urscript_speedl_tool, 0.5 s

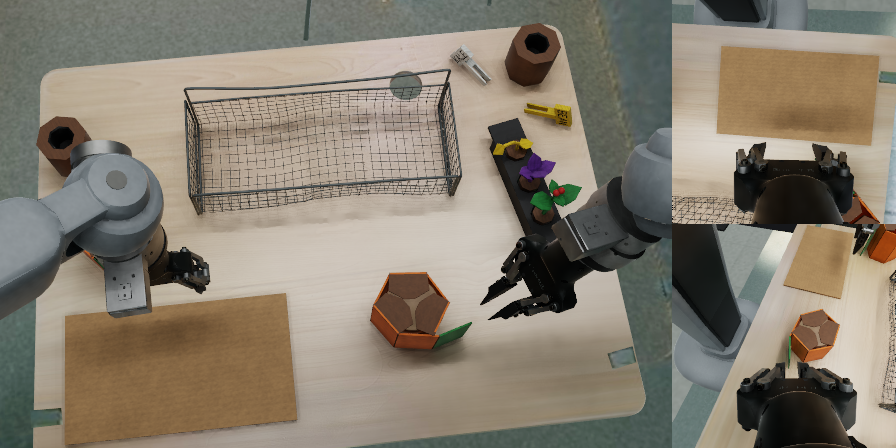R 187 954 224, -46 87 -20, -40 0 92, 18. L -210 1007 254, 3 100 -5, -99 3 -15, 71. Camera 1077, 0 94 33, 100 0 0

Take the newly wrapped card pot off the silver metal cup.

speedl(in_tool([0.000, 0.000, 0.000, 0.00, 0.00, 0.00]), a=5) # right
rq_move(209) # right
speedl(in_tool([-0.003, 0.012, 0.024, -0.04, -0.05, 0.07]), a=5) # left
rq_move(79) # left
